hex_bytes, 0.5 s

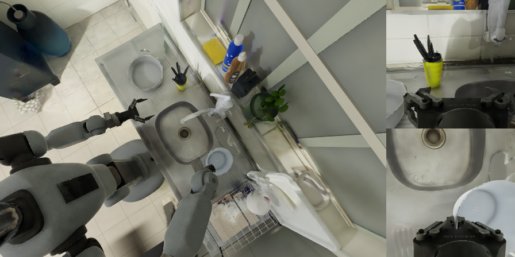R 81 900 -121, 15 99 7, 88 -16 44, 5. L -235 914 218, 88 25 40, 41 0 -91, 102. Camera 1042, 1 99 10, 100 -1 0

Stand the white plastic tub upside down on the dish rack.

8248396A282A9918EFFFF7FF78B7D679D7898AE649
